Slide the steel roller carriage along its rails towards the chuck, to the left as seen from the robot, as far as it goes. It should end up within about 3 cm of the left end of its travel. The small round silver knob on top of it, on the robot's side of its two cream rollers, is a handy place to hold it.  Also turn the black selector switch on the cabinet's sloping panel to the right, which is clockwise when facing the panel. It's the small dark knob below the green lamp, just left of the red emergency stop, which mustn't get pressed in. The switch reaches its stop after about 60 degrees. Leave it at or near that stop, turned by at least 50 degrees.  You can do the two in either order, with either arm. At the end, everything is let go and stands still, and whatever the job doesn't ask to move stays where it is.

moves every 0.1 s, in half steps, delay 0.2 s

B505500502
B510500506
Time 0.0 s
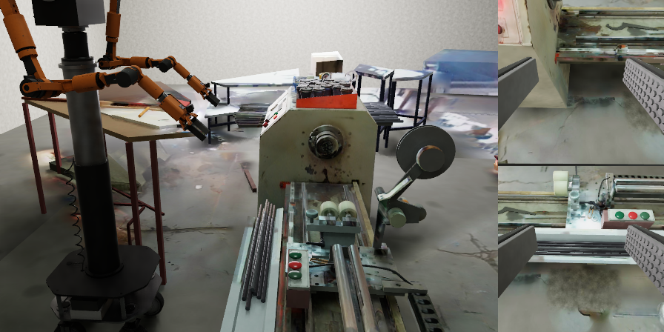C520 R466609628574567493491499400072e328567636 L464624827573568494492500400072e326570845 E500550

B515501509
B518501509
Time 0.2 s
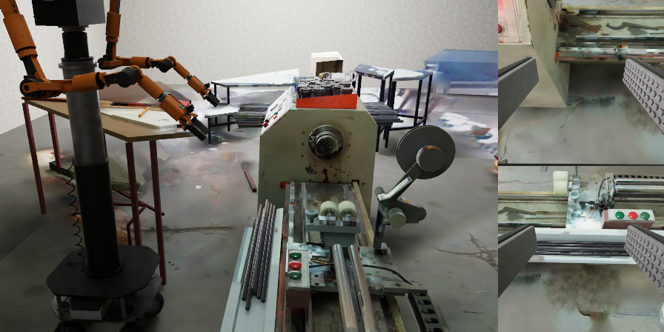C520 R467609629574567493491499400072e328567636 L464624827573568494492500400072e326570845 E500550

B520501511
B520501511
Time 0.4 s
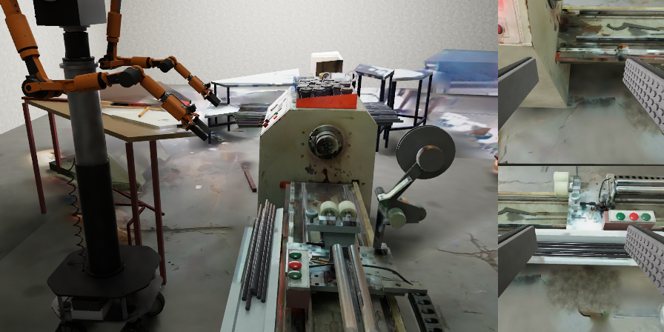C520 R469609629574567493492499400072e330567636 L465624827573568495492500400072e328570845 E500550

B520502511
B520502511
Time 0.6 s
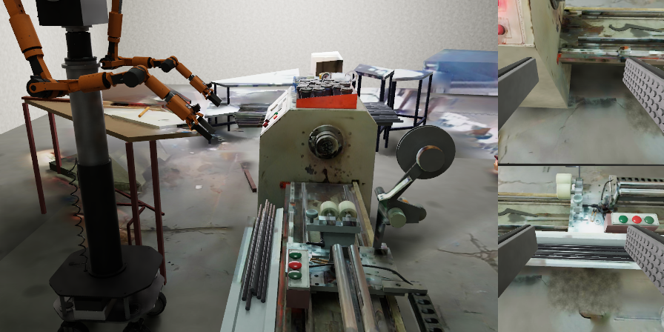C520 R473609631574567494493499400072e334567636 L466624829573568496494500400072e329570845 E500550

B520502511
B520502511
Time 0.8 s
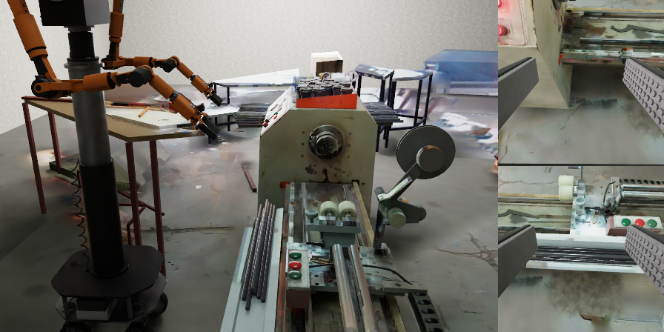C520 R476609632574567495494499400072e338567636 L468624830573568496495500400072e330570844 E500550

B520502511
B520502511
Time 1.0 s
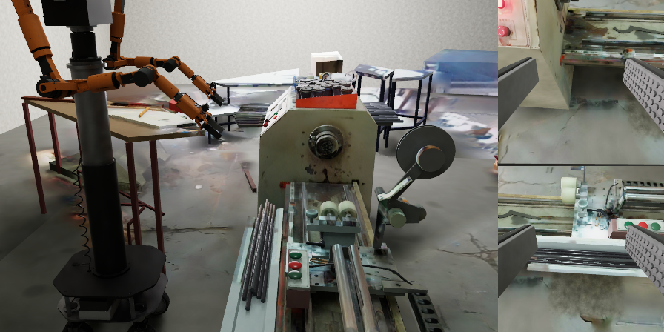C520 R480609634574567496495499400072e342567636 L470624832573568497496500400072e332570844 E500550

B520502511
B520503511
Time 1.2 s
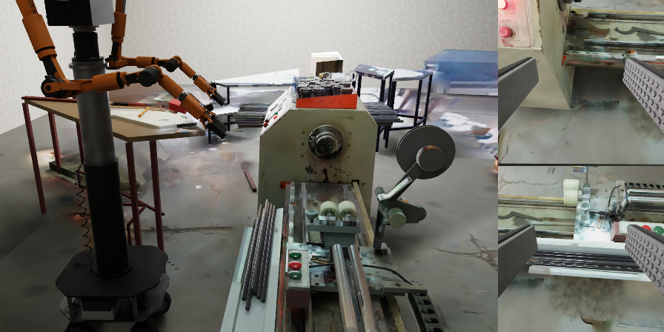C520 R484609636575567497496499400072e345567636 L471624833573568498497500400072e333570844 E500550

B520503511
B520503511
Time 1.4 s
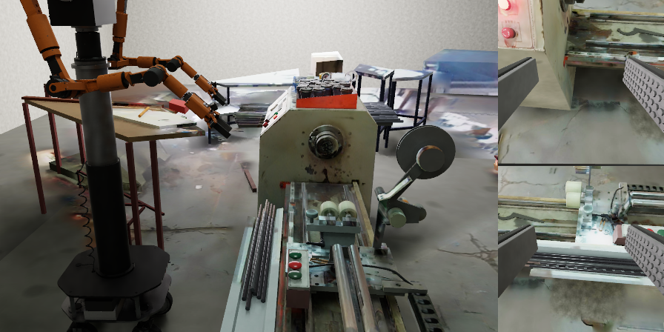C520 R488609637575567497498499400072e349567636 L473624835573568499498500400072e334570845 E500550

B520502512
B520502512
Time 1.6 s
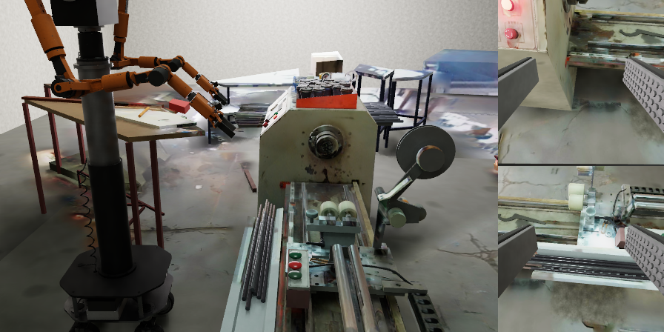C520 R491609639575567498499499400072e353567636 L474624837573568500499500400072e336570845 E500550

B520502512
B520502511
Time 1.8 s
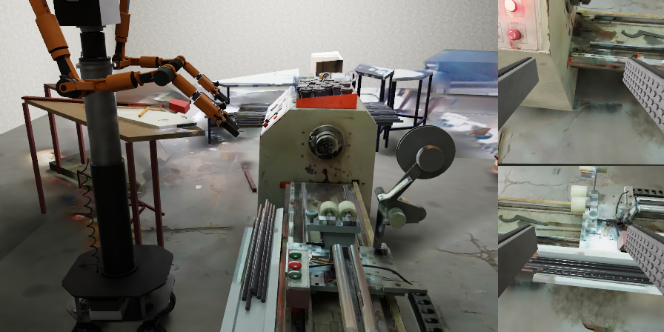C520 R495609641575567499500499400072e356567637 L476624838573568500500500400072e337570845 E500550

B520502511
B520502511
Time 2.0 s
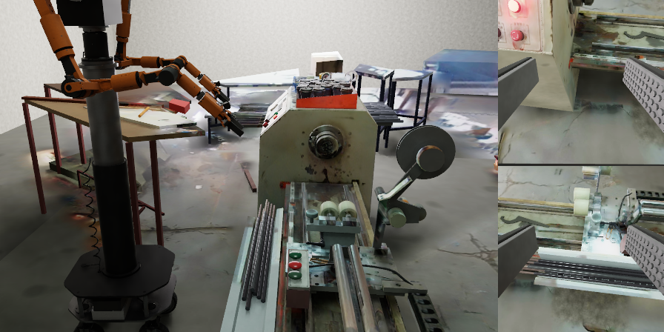C520 R499609643575567500501499400072e360567637 L477624840573568501502500400072e339570845 E500550

B521502511
B521502511
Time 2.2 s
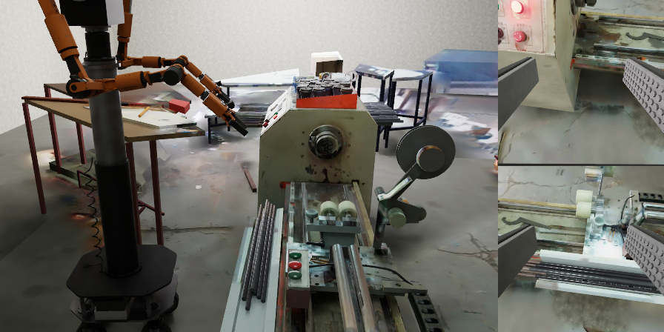C520 R502609645575567501502499400072e364567637 L478624842573568502503500400072e340570845 E500550

B521502511
B520503511
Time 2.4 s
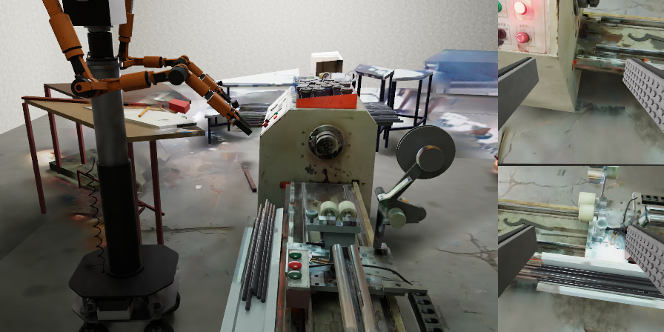C520 R506609647575567502503499400072e368567638 L480624843573568503504500400072e341570845 E500550

B520503512
B520503512
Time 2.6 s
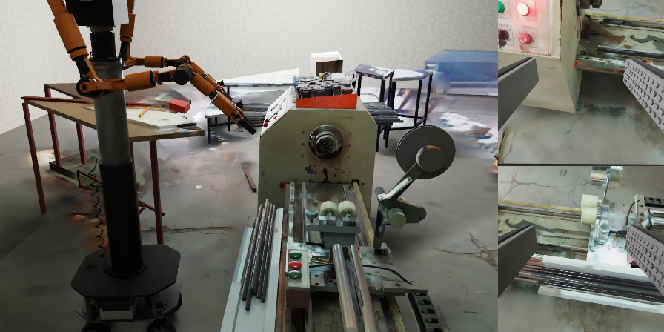C520 R510609649575567502504499400072e371567638 L481624845573568504505500400072e343570845 E500550

B520502512
B520502511
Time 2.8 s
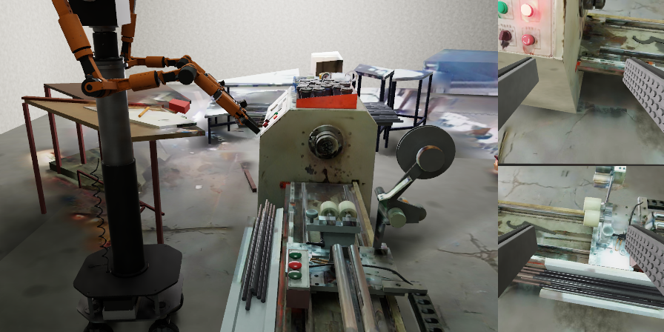C520 R513609651575567503506499400072e375567639 L483624847573568505506500400072e344570846 E500550

B520502511
B520502511
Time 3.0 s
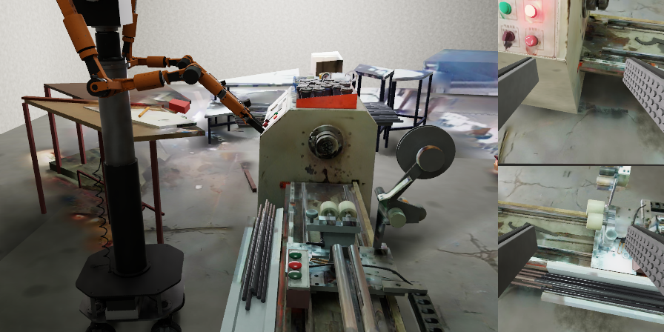C520 R517609653574567504507499400072e379567640 L484624849573568505507500400072e345570846 E500550

B520502511
B520502511
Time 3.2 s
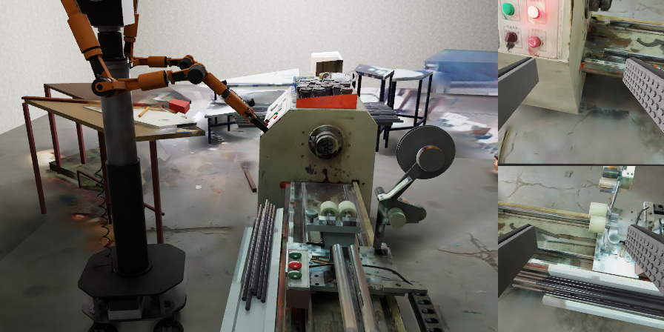C520 R520609655574567505508499400072e383567640 L485624850573568506508500400072e347570846 E500550

B520502511
B520502511
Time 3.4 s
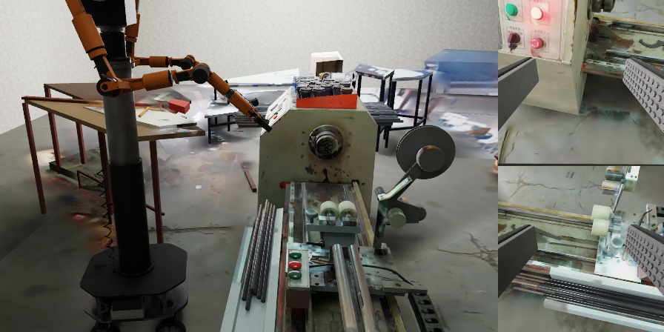C520 R524609658574567506509499400072e386567641 L487624852573568507509500400072e348570846 E500550

B521502511
B521502512
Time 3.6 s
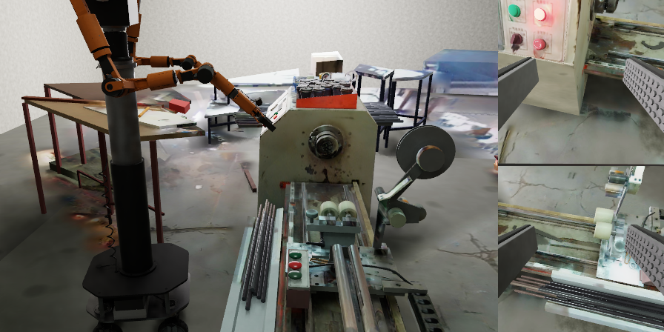C520 R527609660574567507510499401072e390567641 L488624854573568508510500401072e350570846 E500550

B521502512
B520502511
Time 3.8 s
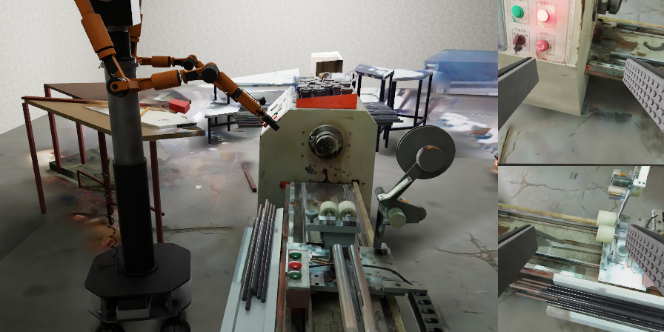C520 R531609662574567507511499401072e394567642 L489624856573568509512500401072e351570847 E500550

B520502511
B520502511
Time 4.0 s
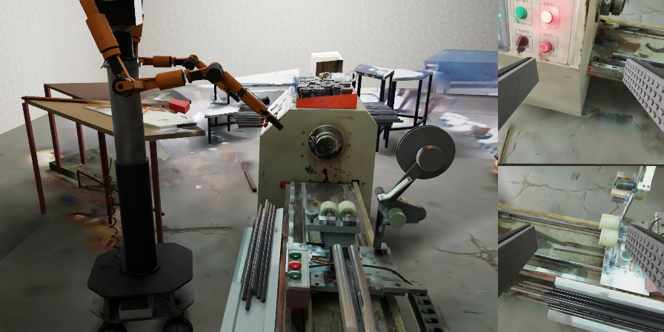C520 R534609665574567508512499401072e397567643 L491624858573568510513500401072e352570847 E500550

B520502511
B520502511
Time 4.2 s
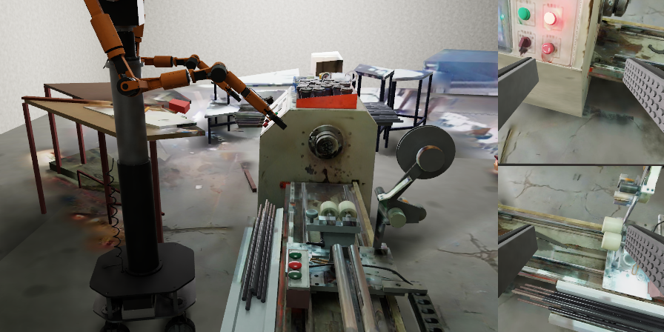C520 R538609667574567509513499401072e401567644 L492624859573568510514500401072e354570847 E500550

B520502511
B520502512
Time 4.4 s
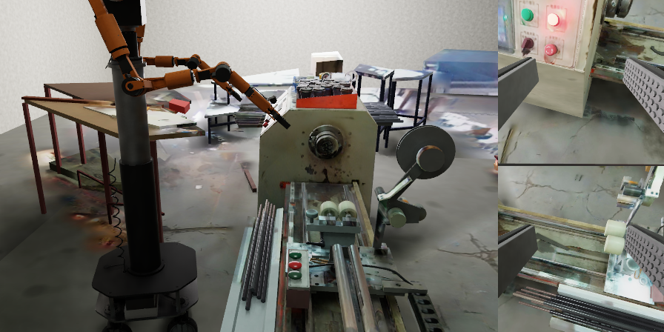C520 R541609669574567510515499401072e405567645 L493624861573568511515500401072e355570847 E500550

B521502512
B521502512
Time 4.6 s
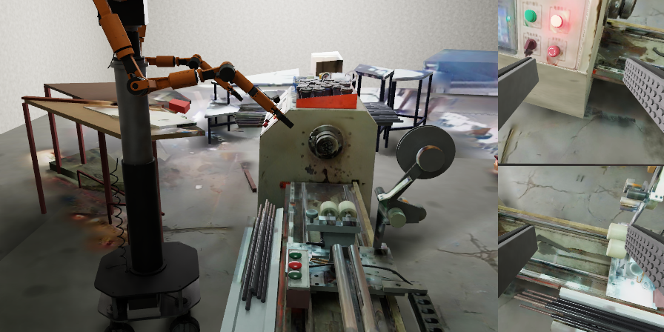C520 R544609671574567511516499401072e408567645 L494624863573568512516500401072e356570848 E500550

B521502511
B520502511
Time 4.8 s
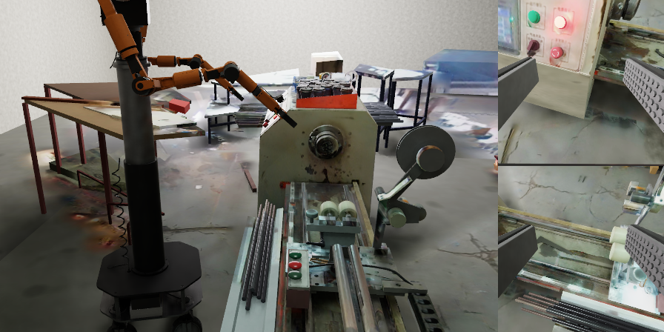C520 R548609674574567512517499401072e412567646 L495624865572568513517500402072e358570848 E500550

B520502511
B520502511
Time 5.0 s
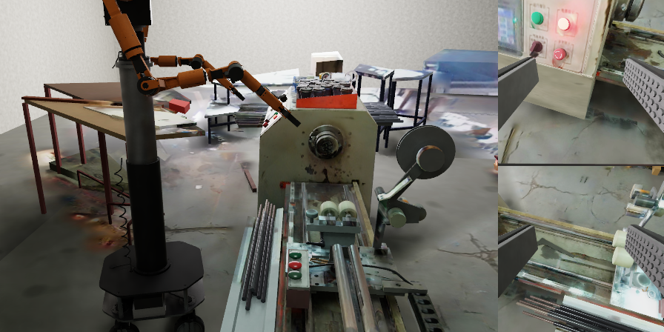C520 R551609677574567513518499402072e416567647 L496624867572568514518500402072e359570848 E500550

B520502511
B521502511
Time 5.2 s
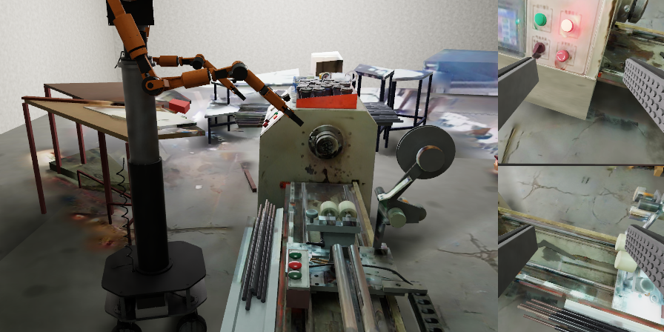C520 R554609679573567513519499402072e419567648 L498624869572568514519500402072e360570849 E500550

B521502511
B521502512
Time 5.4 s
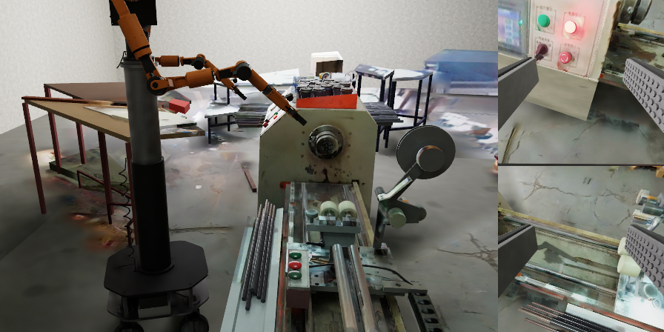C520 R558609682573567514520499402072e423567649 L499624871572568515521500402072e362570849 E500550

B520502512
B520502512
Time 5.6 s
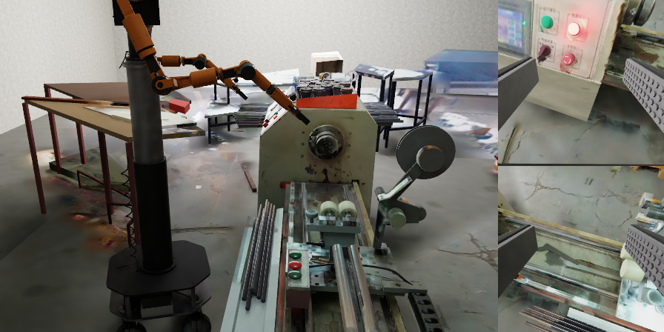C520 R561609684573567515521499402072e426567650 L500624873572568516522500402072e363570850 E500550

B520502511
B520502511
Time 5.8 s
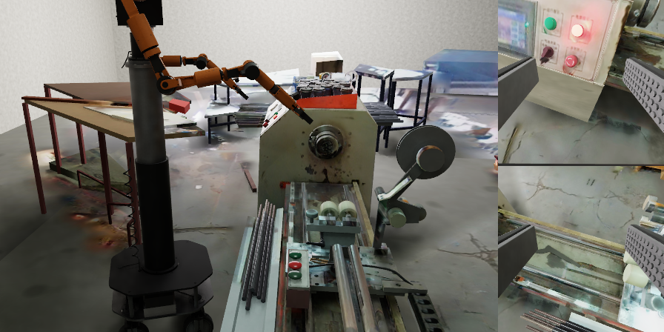C520 R564609687573567516522499403072e430567652 L501624875572568517523500403072e364570850 E500550

B521502511
B521502511
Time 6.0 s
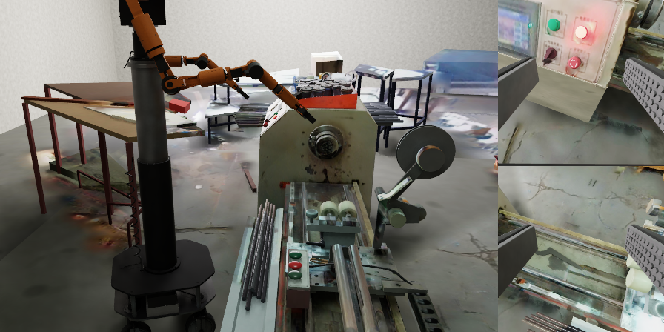C520 R567609690573567517523499403072e434567653 L502624877571568518524500403072e366570850 E500550

B521502511
B520502511
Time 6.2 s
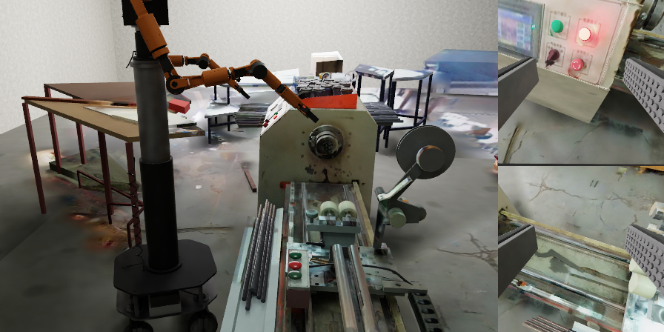C520 R570609692573567517525499403072e437567654 L503624879571568519525500403072e367570851 E500550

B520502512
B520502512
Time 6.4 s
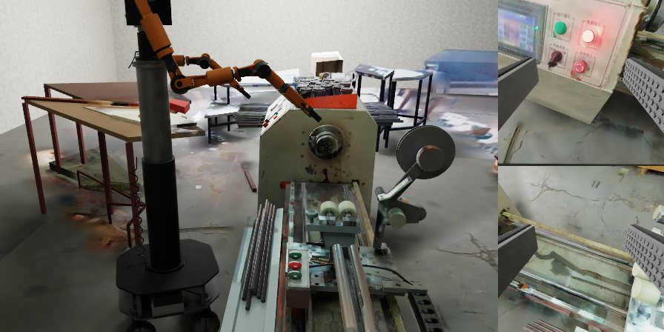C520 R573609695572567518526499403072e441567655 L504624881571568519526500403072e368570851 E500550

B520502511
B521502511
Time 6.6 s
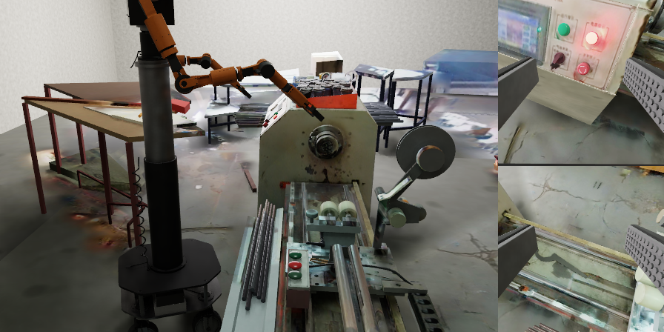C520 R576609698572567519527499404072e444567657 L505624883571568520527500404072e370570852 E500550

B521502511
B521502511
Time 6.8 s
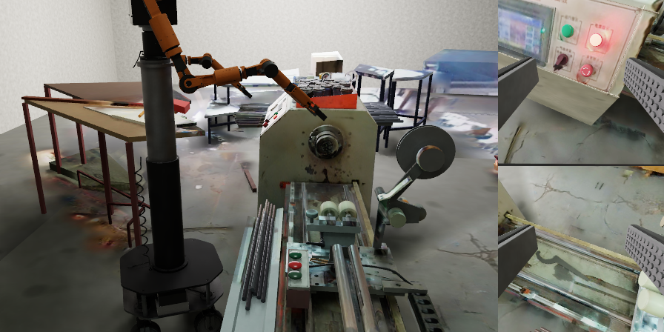C520 R579609701572567520528499404072e448567658 L506624885570568521528500404072e371570852 E500550

B521501512
B520501511
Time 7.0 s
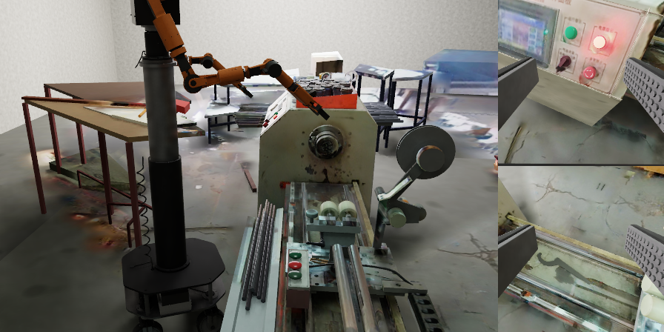C520 R583609704572567521529499404072e451567659 L507624887570568522529500404072e372570853 E500550

B520501511
B520502511
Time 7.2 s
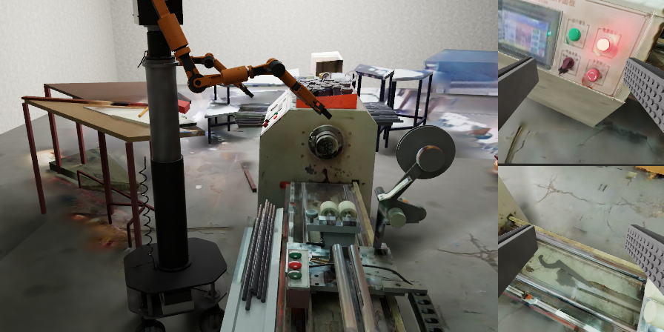C520 R586609707571567522530499405072e455567661 L508624889570568523530500405072e374570853 E500550

B520502511
B521502512
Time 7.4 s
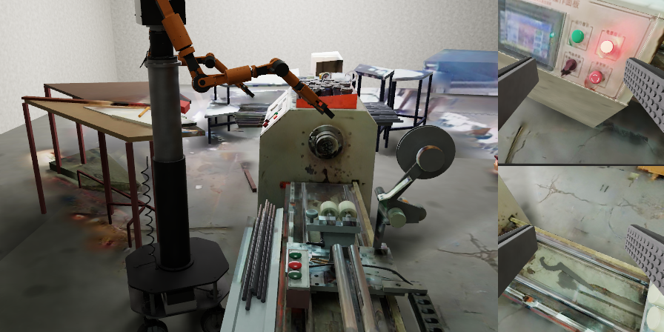C520 R588609709571567522531499405072e458567662 L508624891570568523532500405072e375570854 E500550

B521502512
B521502511
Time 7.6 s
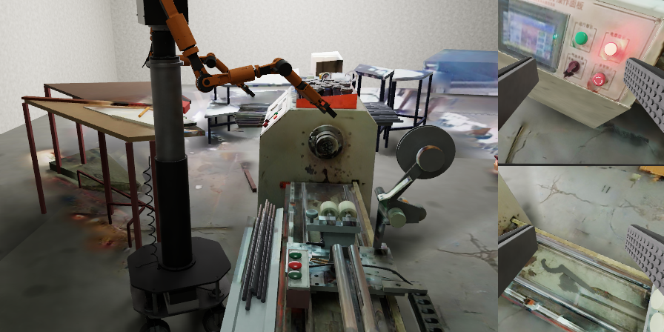C520 R591609712571567523532499405072e461567664 L509624893569568524533500405072e376570854 E500550

B521502511
B520502511
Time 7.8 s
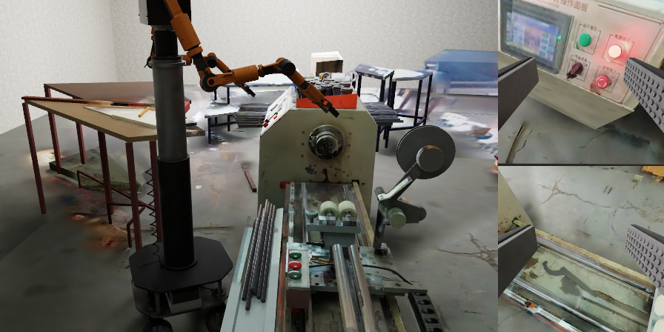C520 R594609716571567524533499406072e465567665 L510624895569568525534500406072e377570855 E500550

B520502511
B520501511
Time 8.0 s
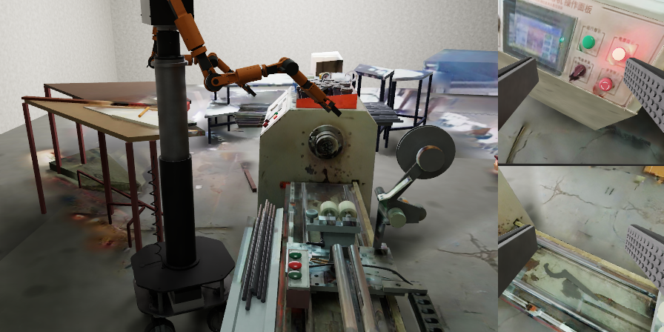C520 R597609718570567525534499406072e468567667 L511624897569568526535500406072e379570855 E500550

B520501511
B521501511
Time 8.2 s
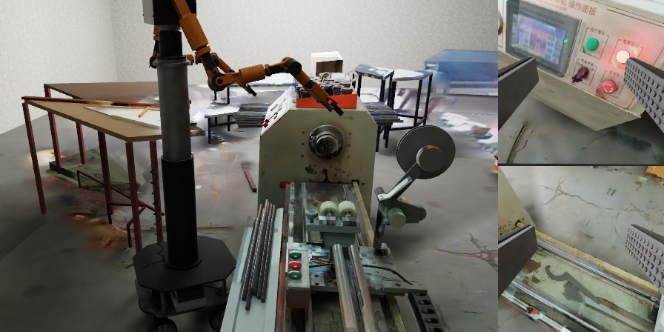C520 R600609722570567526535499406072e472567668 L512624899569568526536500407072e380570856 E500550

B521502512
B521502512
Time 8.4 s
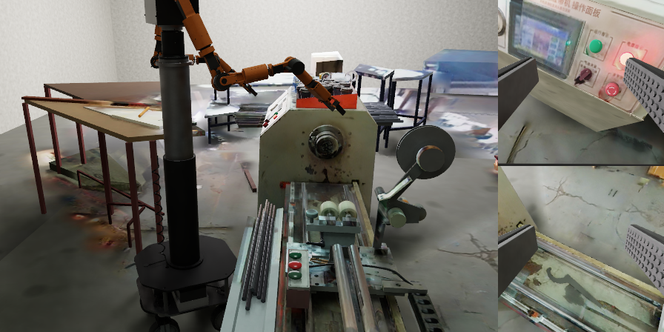C520 R603609724570567526536499407072e475567670 L512624901568568527537500407072e381570856 E500550

B521502512
B520502511
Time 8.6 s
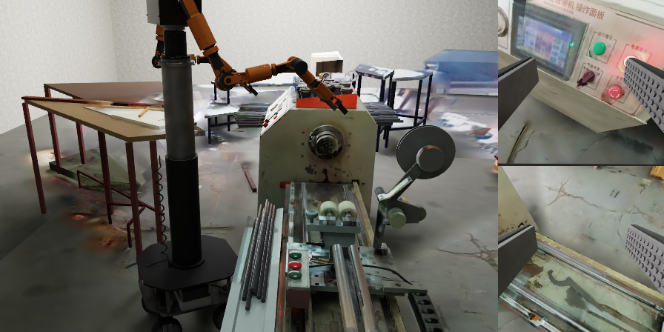C520 R605609728569567527537499407072e478567672 L513624903568568528538500407072e382570857 E500550

B520501511
B520501511
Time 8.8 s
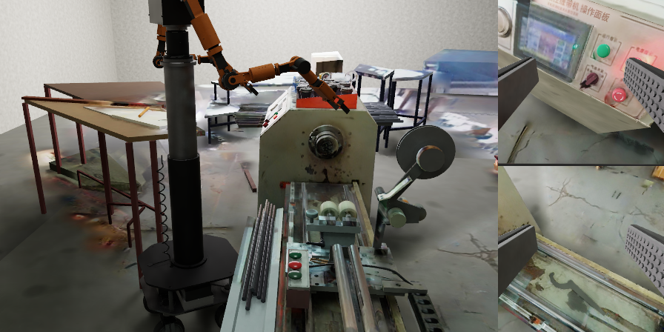C520 R608609731569567528539499408072e482567673 L514624905568568529539500408072e384570858 E500550

B521501511
B521502511
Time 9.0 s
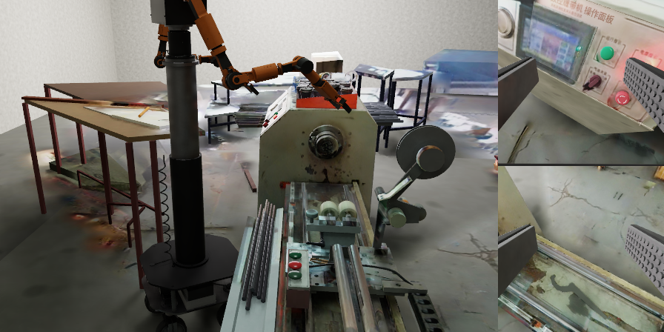C520 R611609734569567529540499408072e485567675 L515624907567568530540500408072e385570858 E500550

B521502511
B521502511
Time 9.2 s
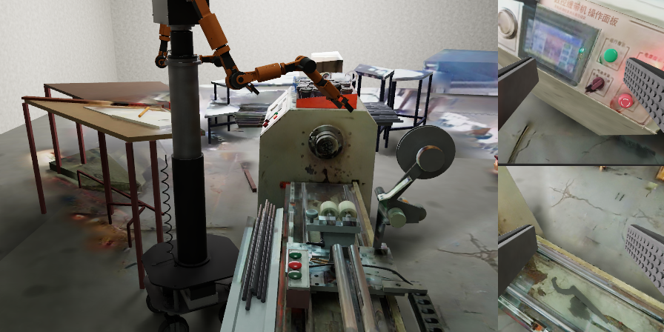C520 R613609737569567529541499409072e488567677 L515624909567568530541500409072e386570859 E500550

B520502511
B520501512
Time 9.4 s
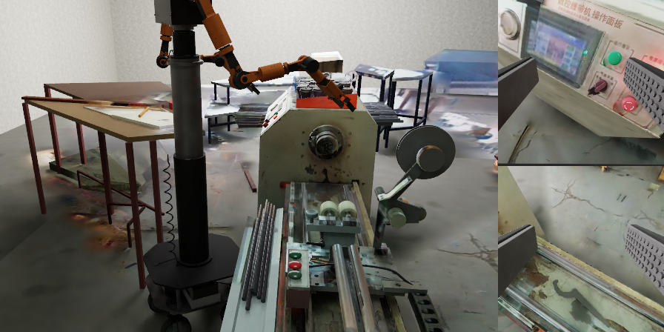C520 R616609740568567530542499409072e492567679 L516624911567568531542500409072e387570860 E500550

B520501512
B520501511
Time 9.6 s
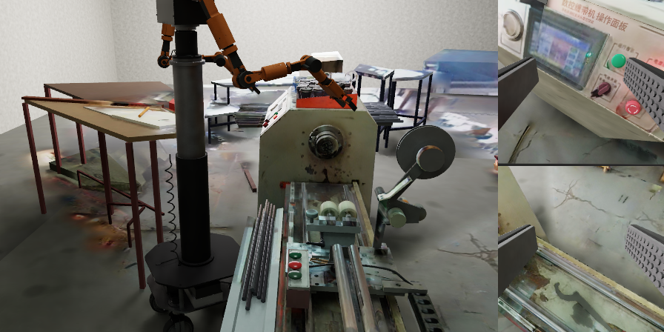C520 R618609744568567531543499410072e495567681 L517624914566568532543500410072e389570860 E500550

B521501511
B521502511
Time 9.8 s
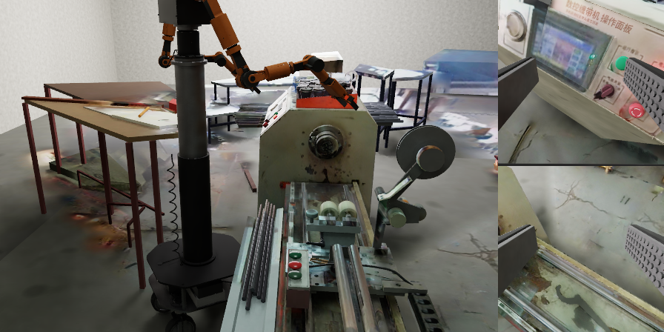C520 R621609747567567532544499410072e498567682 L517624916566568533544500410072e390570861 E500550

B521502511
B521502512
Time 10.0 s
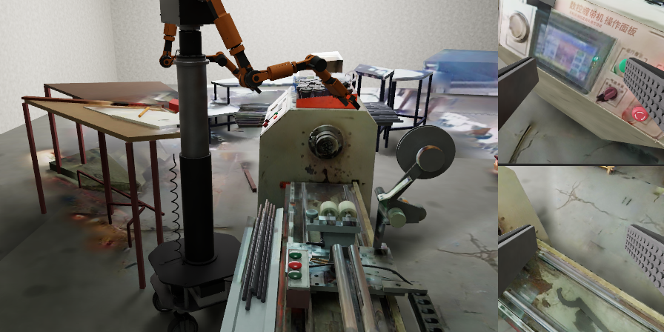C520 R623609750567567533545499411072e501567684 L518624918566568533545500411072e391570862 E500550

B521501512
B521501512
